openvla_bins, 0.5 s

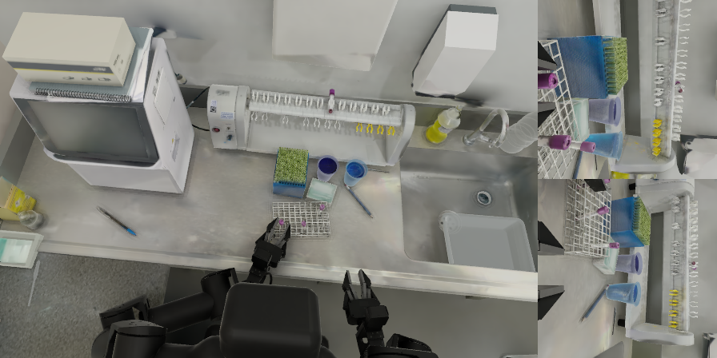R 236 269 1027, -8 -76 64, 100 -6 4, 29. L 39 142 1132, 42 -79 45, 90 39 -17, 30. Camera 1159, 1 -41 -91

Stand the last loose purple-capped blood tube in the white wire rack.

128 128 128 128 128 128 72 112 149 100 129 128 128 167
